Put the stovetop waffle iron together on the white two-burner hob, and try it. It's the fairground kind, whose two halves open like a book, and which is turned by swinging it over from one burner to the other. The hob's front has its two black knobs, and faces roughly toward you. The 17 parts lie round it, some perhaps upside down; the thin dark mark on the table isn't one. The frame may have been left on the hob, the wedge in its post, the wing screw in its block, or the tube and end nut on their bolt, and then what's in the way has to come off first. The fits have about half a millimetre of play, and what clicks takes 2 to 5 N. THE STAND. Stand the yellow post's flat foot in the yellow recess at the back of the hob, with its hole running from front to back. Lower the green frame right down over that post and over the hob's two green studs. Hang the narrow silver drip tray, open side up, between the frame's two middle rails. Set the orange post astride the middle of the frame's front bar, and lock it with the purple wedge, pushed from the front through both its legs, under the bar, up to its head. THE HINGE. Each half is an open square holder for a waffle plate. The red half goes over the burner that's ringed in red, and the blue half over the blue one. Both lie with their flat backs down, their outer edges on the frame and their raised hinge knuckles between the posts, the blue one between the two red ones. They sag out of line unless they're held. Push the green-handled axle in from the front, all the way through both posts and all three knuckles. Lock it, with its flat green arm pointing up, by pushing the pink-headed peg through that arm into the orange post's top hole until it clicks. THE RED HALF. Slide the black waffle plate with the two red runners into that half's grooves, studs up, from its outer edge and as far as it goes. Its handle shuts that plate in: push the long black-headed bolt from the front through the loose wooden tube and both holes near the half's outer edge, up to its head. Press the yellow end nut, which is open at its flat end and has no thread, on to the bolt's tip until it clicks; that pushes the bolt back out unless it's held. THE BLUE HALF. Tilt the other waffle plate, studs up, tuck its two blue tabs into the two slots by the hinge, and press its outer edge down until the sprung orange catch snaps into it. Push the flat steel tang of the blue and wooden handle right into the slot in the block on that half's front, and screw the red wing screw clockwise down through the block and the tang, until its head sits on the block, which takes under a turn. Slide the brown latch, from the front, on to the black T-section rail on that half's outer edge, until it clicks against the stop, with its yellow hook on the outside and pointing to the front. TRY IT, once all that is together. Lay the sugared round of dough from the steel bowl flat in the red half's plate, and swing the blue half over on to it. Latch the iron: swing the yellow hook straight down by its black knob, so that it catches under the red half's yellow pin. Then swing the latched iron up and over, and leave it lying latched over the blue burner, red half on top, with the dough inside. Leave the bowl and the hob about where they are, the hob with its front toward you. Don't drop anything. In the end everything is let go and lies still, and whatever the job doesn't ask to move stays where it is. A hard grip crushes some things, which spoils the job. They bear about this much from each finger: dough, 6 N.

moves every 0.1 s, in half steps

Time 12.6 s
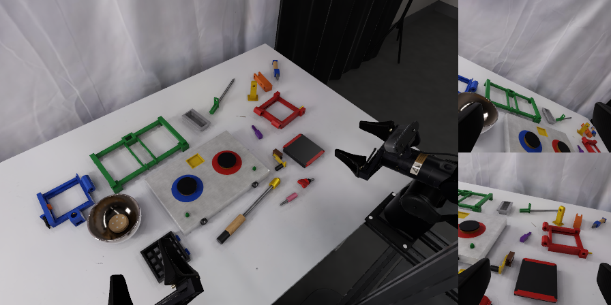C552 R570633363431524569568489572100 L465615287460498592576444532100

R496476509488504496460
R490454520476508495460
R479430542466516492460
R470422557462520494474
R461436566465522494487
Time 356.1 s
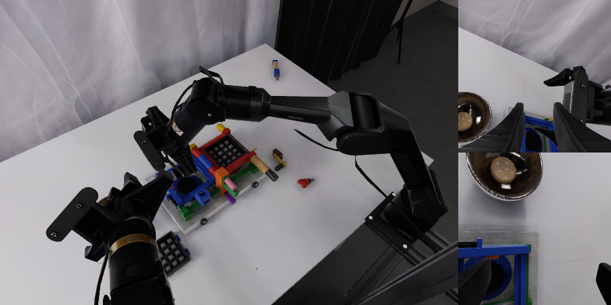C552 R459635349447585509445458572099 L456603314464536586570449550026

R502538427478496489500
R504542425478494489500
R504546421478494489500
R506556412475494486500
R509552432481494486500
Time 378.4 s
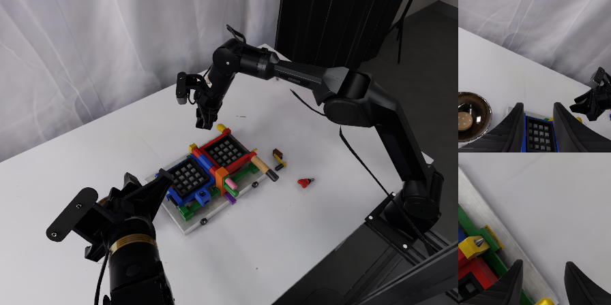C552 R479647391464593507500492600039 L456603314464536586570449550026

R514488565502532507500
R522494571504534505500
R525496576504536505500
R521492566502532507500
R526498569502534507500
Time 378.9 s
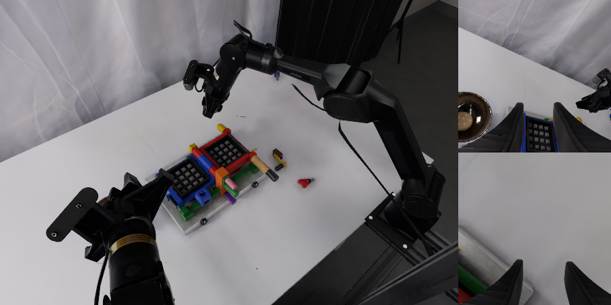C552 R485649405467593517524491597039 L456603314464536586570449550026

R530500573502536507500
R526498562502532507500
R532500567502534507500
R536500572505536506500
R530498563505532506500
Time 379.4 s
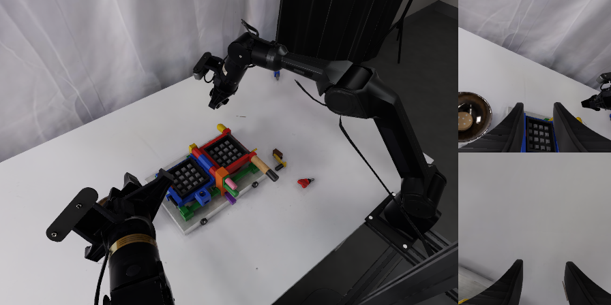C552 R492652417471592526546490588039 L456603314464536586570449550026

R535498566504534508500
R540498570504536508500
R535496564504532508500
R540496567506534509500
R546498569506536509500
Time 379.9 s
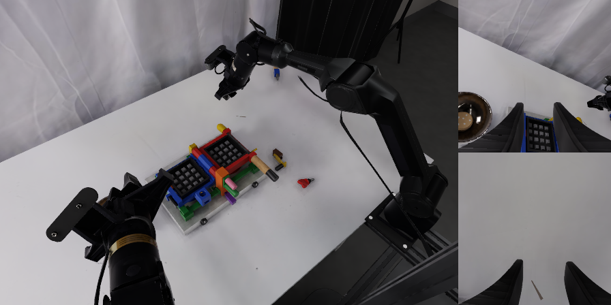C552 R500655429476591533564489576039 L456603314464536586570449550026

R539496562506532509500
R545496564506534509500
R548498566506536509500
R543496560506532509500
R549496562507534510500
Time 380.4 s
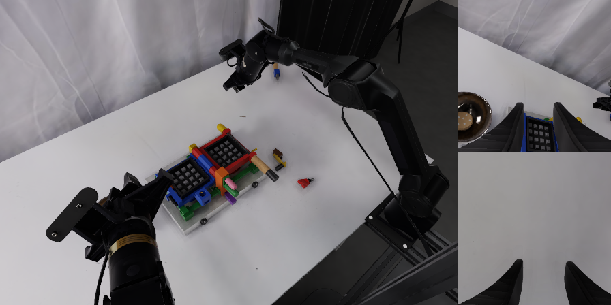C552 R510658440482590540580490559039 L456603314464536586570449550026

R554496565507534510500
R547494558507532510500
R553494560508532509500
R557496560509534512500
R551496556507530510500
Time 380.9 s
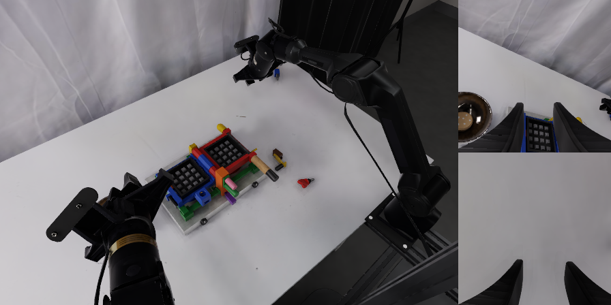C552 R520660451488588547591491539039 L456603314464536586570449550026

R557496558509532512500
R561496558509534512500
R555492554510532510500
R554492551510530510500
R549492544510526510500
